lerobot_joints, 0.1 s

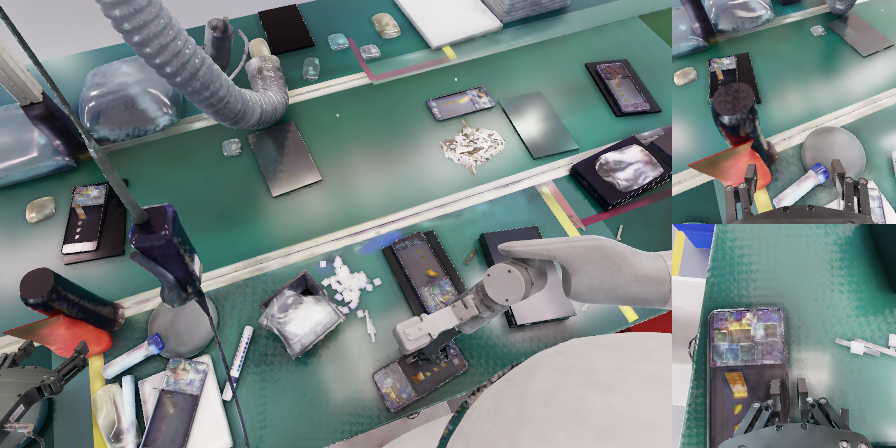R joints 54 69 -87 -130 28 32 39, 215 -77 17, -7 54 -84, 99 14 0, 16. L joints 25 44 -56 -118 -20 58 -65, 359 436 212, 77 -30 -57, -35 -94 2, 70. Camera 131 100 789, 44 -15 -89, -33 -94 0
{"right_j1.pos": 54.2, "right_j2.pos": 69.5, "right_j3.pos": -86.8, "right_j4.pos": -130.1, "right_j5.pos": 28.1, "right_j6.pos": 32.1, "right_j7.pos": 38.7, "right_grip.pos": 23, "left_j1.pos": 24.9, "left_j2.pos": 44.0, "left_j3.pos": -55.9, "left_j4.pos": -117.5, "left_j5.pos": -20.1, "left_j6.pos": 57.6, "left_j7.pos": -64.9, "left_grip.pos": 100}

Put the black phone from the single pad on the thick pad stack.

{"right_j1.pos": 54.6, "right_j2.pos": 70.0, "right_j3.pos": -86.3, "right_j4.pos": -130.9, "right_j5.pos": 28.9, "right_j6.pos": 32.8, "right_j7.pos": 39.0, "right_grip.pos": 24, "left_j1.pos": 24.9, "left_j2.pos": 44.0, "left_j3.pos": -55.9, "left_j4.pos": -117.5, "left_j5.pos": -20.1, "left_j6.pos": 57.6, "left_j7.pos": -64.9, "left_grip.pos": 100}
